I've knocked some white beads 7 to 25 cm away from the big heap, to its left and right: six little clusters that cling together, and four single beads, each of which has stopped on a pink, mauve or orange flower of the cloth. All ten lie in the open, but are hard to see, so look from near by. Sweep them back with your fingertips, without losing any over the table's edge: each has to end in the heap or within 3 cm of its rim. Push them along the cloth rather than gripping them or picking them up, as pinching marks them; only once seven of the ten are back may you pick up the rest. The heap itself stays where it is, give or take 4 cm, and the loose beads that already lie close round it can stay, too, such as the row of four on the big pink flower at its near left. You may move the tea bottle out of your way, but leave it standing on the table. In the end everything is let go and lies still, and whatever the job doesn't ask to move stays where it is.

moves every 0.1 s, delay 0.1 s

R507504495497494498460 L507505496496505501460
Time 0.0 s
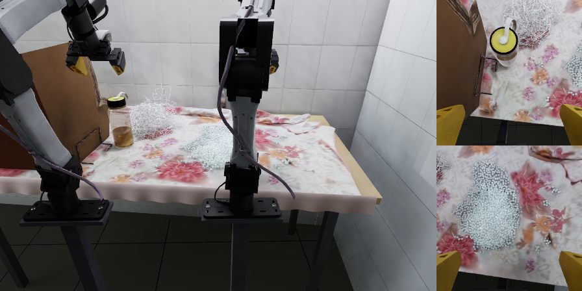C529 R524550452497588547600501504094 L412549450497587548600502503094

R513508491494489496460 L513509491493510502460
R521516487492485496460 L521518486492513503460
R524520486494482496460 L527523483493514502460
R522521485495482496464 L525526481493513502463
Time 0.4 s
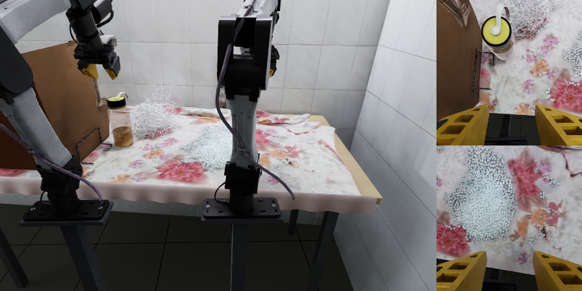C529 R530554449497592540599498510033 L415553447498591541600505495035

R519524485495481497484 L522525480494511501482
R518526486496481497500 L520526481496510500500
R519528485496482497500 L520528481496510500500
R512517492499485497500 L514519486498506499500
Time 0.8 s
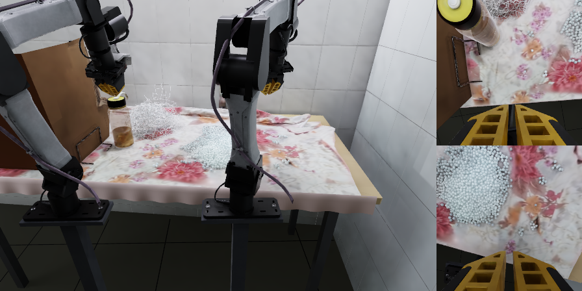C529 R539565442495596529597498525005 L423565440500595531597507479005

R512518493499485497500 L513521487498506499500
R514523493499485497500 L514525487498507499500
R518531489497485497500 L516533483496509500500
R512522492498488498500 L512523488497506499500
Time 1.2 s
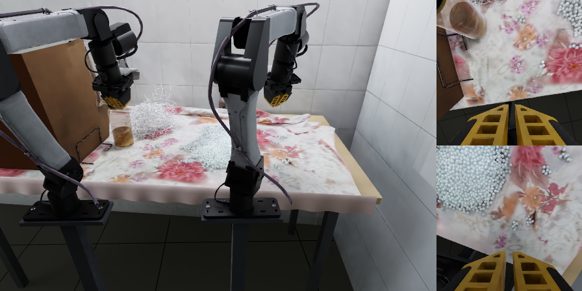C529 R543572439494597525594496535005 L427573436500596527596508472005

R511523493498487497500 L510523489497506499500
R514528494497487497500 L511527490497508499500
R517536490495486496500 L513535486495510500500
R513526492495489497500 L510525489496508500500
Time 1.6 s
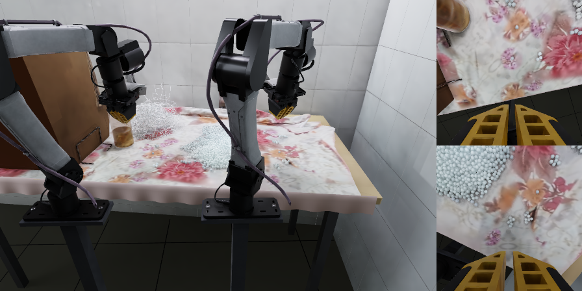C529 R547581437494597521589496545005 L430583433500598522593508465005

R512527492495489497500 L510526491496509500500
R513531493495488496500 L511532493495510500500
R514540491493487496500 L512541490493511501500
R510529492494490497500 L509530491494509501500
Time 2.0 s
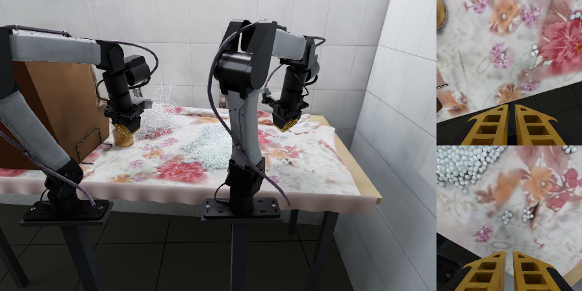C529 R551593434494599515583496556005 L433595430501599516590506456005

R510528492495489497500 L509530493494509501500
R511532494495489496500 L511533496495510500500
R511540492493487496500 L511542495493512502500
R507530492494490498500 L507532493493510502500
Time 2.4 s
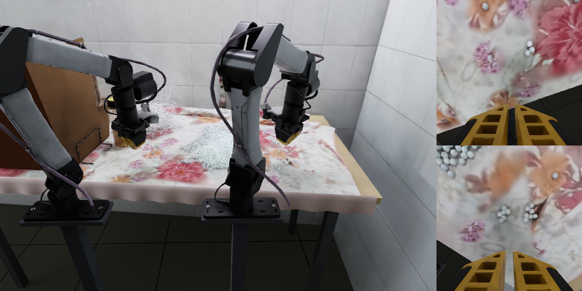C529 R554602433496599510577496563005 L435604429500599511587505450005

R506526493494490497500 L508527496494510501500
R507524496495491497500 L510524500495510500500
R505526496494491497500 L510526501495510500500
R503523496495492498500 L508523499495509500500
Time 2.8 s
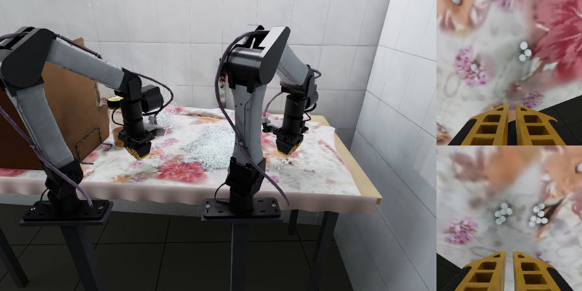C529 R555612432498600505571498570005 L437613430498600505582504443005

R503518496496493498500 L507518499496508500500
R502512497497494498500 L505513498497506500500
R502510498498495499500 L506511500498504499500
R501510500499496499500 L507509502499503499500
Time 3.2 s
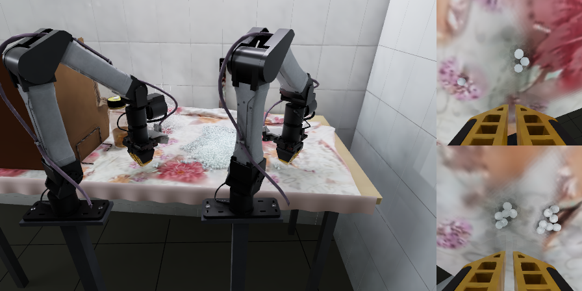C529 R556617430499600502568499574005 L439619430497600501579503438005

R501511500499497500500 L507509502499503499500
R500511499 L507508503
R500510500 L509507504
R500509500 L509505504
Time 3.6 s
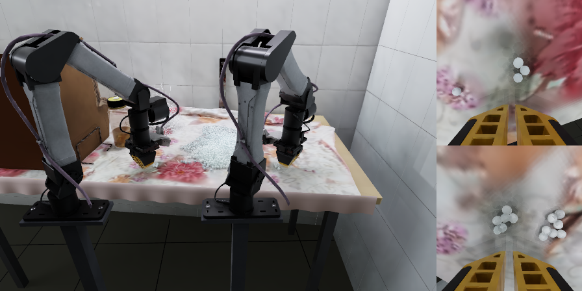C529 R556620431499600501567499574005 L439621431497600500578503438005

R500506500 L508503504
R500504500 L508500503501502497500
R501502500 L508499503501502497500
R501502500 L508499503501502497500
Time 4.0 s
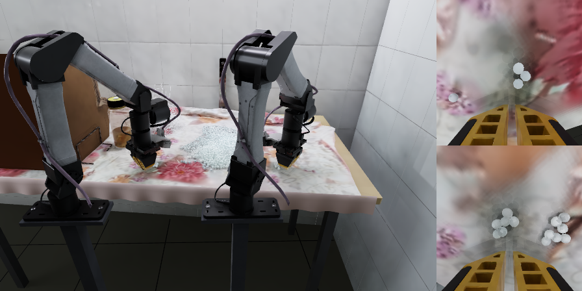C529 R556621430499600501567500574005 L439623431496600499578503438005

R501502500 L507499503501502498500
R501502500 L506499502
L505499502
L504498503
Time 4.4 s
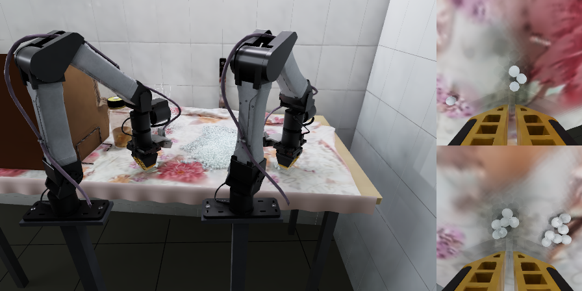C529 R556622430499600501566500575005 L440623431497600500577502437005

L503498503
L502498502
hold
hold
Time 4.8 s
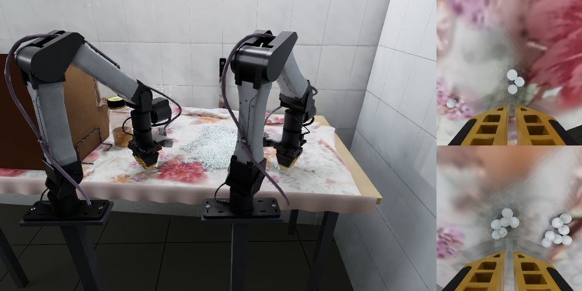C529 R556622430499600501566500575005 L441623432498600500577502436005

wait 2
R499502501 L500502501
R498504502 L501504502
R496504502499499500500 L502504503
R495502502499498500500 L502502503
R491501506500496500500 L506500508
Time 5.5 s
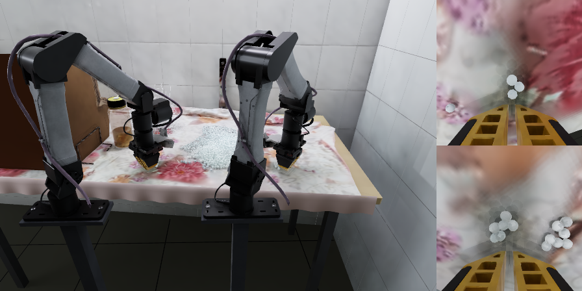C529 R556623431500600500565500576005 L442624432498600500577502436005

R488500508500494500500 L509500512
R483500512500491500500 L513501516
R480500514500490500500 L515501518
R475500516500488500500 L518501522
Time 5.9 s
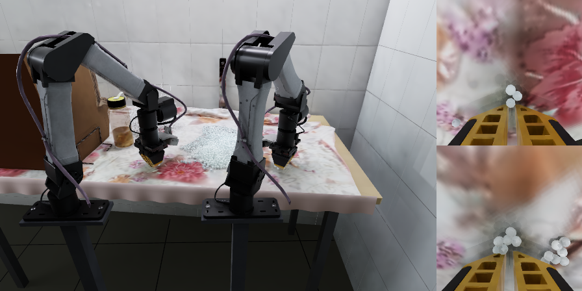C529 R552623434500600500557500582005 L447624438499600501577502436005

R472500517500486500500 L519501523
R470500516500486500500 L519501523
R470500515500486500500 L519501523
R472499513500487500500 L519501523
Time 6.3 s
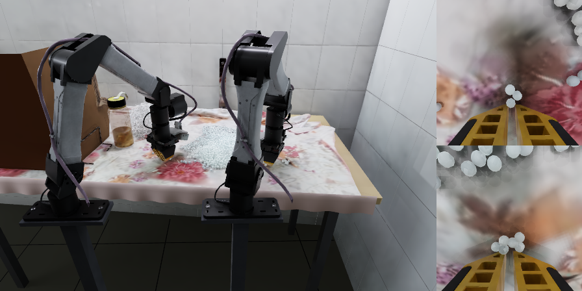C529 R543623439500600500544500590005 L454624447500600502577502436005

R473500511500488500500 L520501524
R478499508500490500500 L518502522
R481499506500492501500 L517502520
R486499505500494501500 L513502516
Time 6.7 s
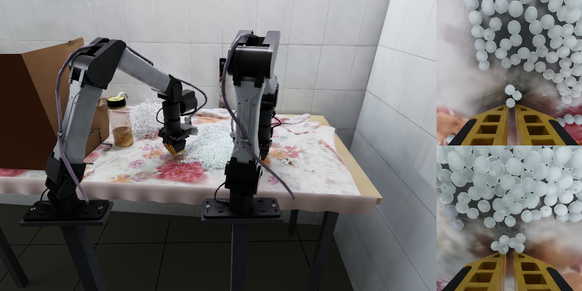C529 R535623443500600500531500595005 L462623456500600502577502436005

R488499504500495500500 L511502513
R494495502500501500500 L506502508
R499491500500507500500 L504503505
R508485500501511500500 L496497498498503501500
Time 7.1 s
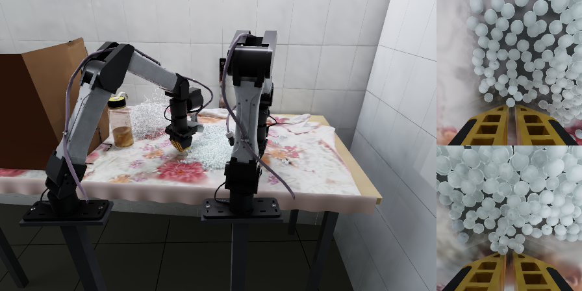C529 R532623443500600500527501596005 L466623462500600503577502436005

R515479501502514500500 L490490493498507501500
R524475504504514499500 L477485485498510502500
R531474506506514498500 L466480481499511501500
R528477506506511498500 L465477480500509500500
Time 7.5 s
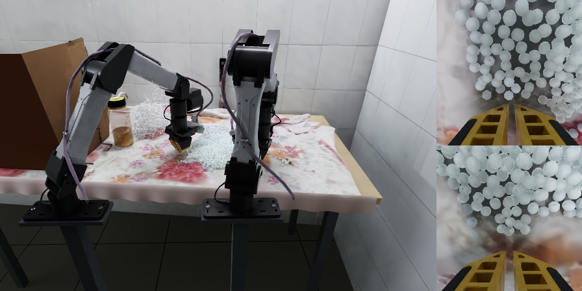C529 R536621440498600496537504593005 L464623460499600500572501431005

R528480505505510498500 L460479482501508500500
R529482504504509498500 L455484480500508501500
R532484503504509498500 L452489478499508501500
R532488501504508498500 L453491480500509500500
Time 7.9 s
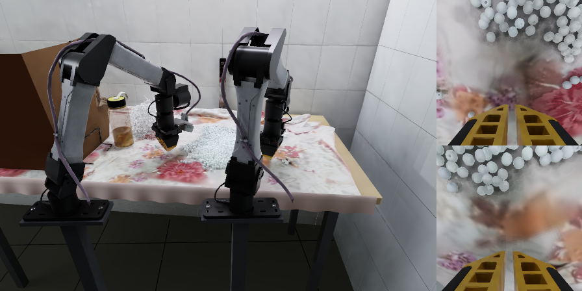C529 R546617440499600498550502587005 L452617452498600500565501424005

R532492500502508499500 L454492480501509500500
R532495499502507499500 L454494479501509500500
R531498500502507499500 L454497478500510500500
R530500500502507499500 L454501478500510500500
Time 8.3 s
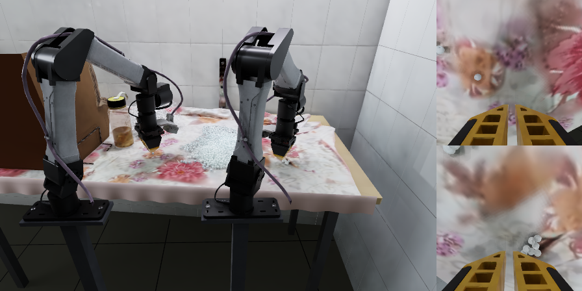C529 R555617437499600498558502582005 L439615446498600500558501419005

R528501502502507499500 L456503479500510500500
R522498504502505498500 L468503483500507500500
R518499505503505498500 L475508486500507500500
R516500505503505498500 L480513488500507500500
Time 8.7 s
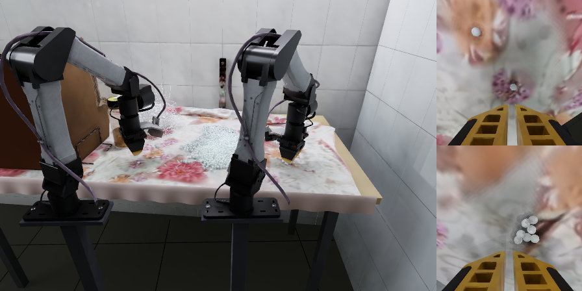C529 R560619436498600498562503578005 L429616442499600501552501415005

R516501504502506498500 L479515487499506501500
R513501504502506499500 L481513488499506501500
R512500505502506498500 L483510489499504500500
R511499505502505498500 L489507492
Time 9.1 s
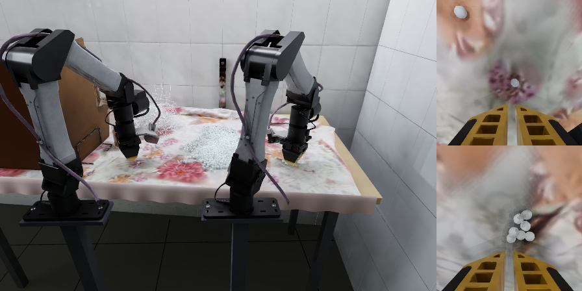C529 R563622436499600498565502576005 L425620440499600501546501411005

R509499505502504499500 L495506494
R508499504502504499500 L499506496
R508499504502504499500 L500507495
R507499504502503499500 L500509495
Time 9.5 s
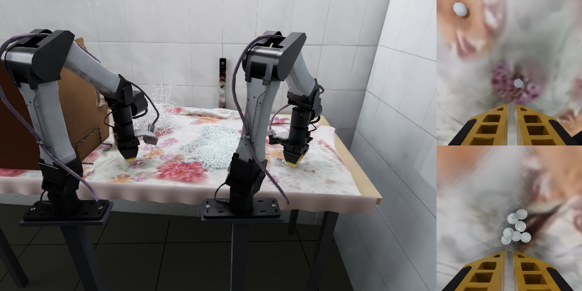C529 R564623436499600498566502575005 L425621441499600502545502410005

R506499503501503499500 L500509494
R506498503501503499500 L499508493
R505498502501503499500 L499505494
R505497503502503499500 L498505494
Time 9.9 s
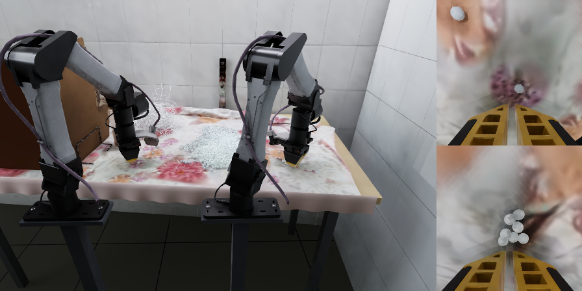C529 R564623436499600499566502575005 L425622442499600502544502410005

R505497502502503499500 L498505493
R505497502501503499500 L498504493
R504497502501503499500 L498504493
R503497502 L498504494
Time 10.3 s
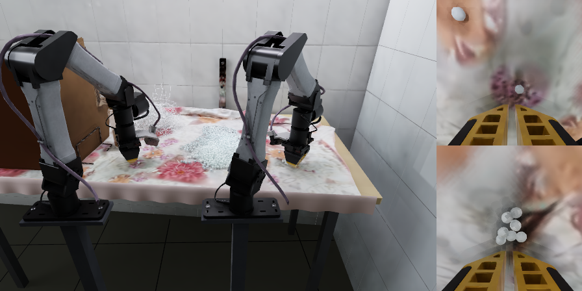C529 R564623436499600499567501574005 L425622441499600501545502411005

R503497502 L498503495
R503497503 L499502497
R503497503 L499501498
R502498502
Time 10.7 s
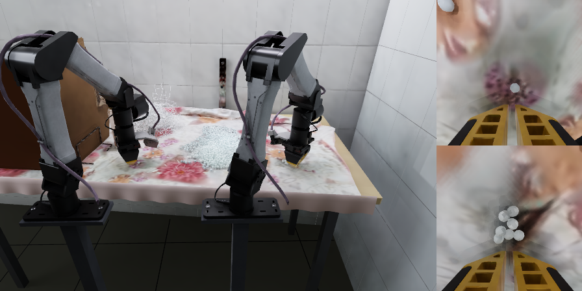C529 R565623437500600500568500573005 L425623440499600500546501411005

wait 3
R498500502500499500500 L503500502501501500500
R496500504500498500500 L505501503501502500500
R492500507500495500500 L511501505500504500500
R488500510500493500500 L515501507500505501500
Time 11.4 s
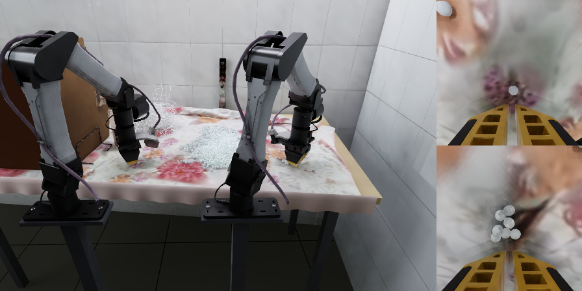C529 R565623437500600500568500573005 L426624440499600500544501410005

R481500515500490500500 L520498512501506500500
R477500518500488500500 L524497515501506499500
R473500520500487500500 L525498515501506499500
R470500521500486500500 L526498514501507499500
